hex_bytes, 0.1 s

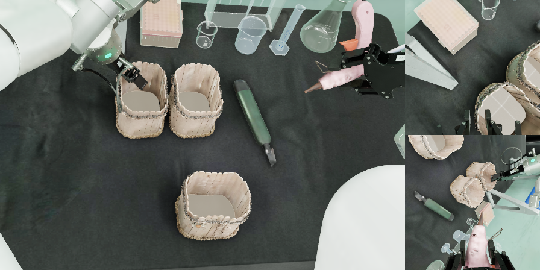R 334 583 470, -61 72 34, -67 -69 26, 35. L 13 785 575, 25 90 35, 82 0 -58, 24. Camera 868, 17 85 50, 98 -20 0

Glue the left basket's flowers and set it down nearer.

800800800800800800FFF8027F87F6800800800A70
